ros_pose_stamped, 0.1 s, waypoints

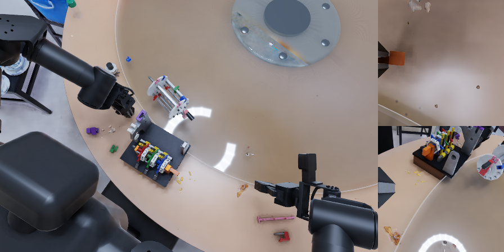R 319 -393 238, -6 66 -75, 52 -62 -59, 0. L 336 191 56, -5 -7 -100, 100 -9 -4, 9. Camera 162 -221 1010, 26 16 -95, 52 -85 0
right_pose: {position: {x: 0.3189, y: -0.3932, z: 0.2376}, orientation: {x: -0.897, y: -0.264, z: -0.066, w: 0.348}}
right_gripper: {position: 0.0000}
left_pose: {position: {x: 0.3364, y: 0.1911, z: 0.0557}, orientation: {x: 0.737, y: 0.675, z: -0.039, w: 0.009}}
left_gripper: {position: 0.0090}

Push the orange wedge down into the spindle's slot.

right_pose: {position: {x: 0.2944, y: -0.3536, z: 0.2117}, orientation: {x: -0.842, y: -0.364, z: -0.153, w: 0.367}}
left_pose: {position: {x: 0.3393, y: 0.1885, z: 0.0725}, orientation: {x: 0.653, y: 0.744, z: -0.139, w: 0.041}}
left_gripper: {position: 0.0000}
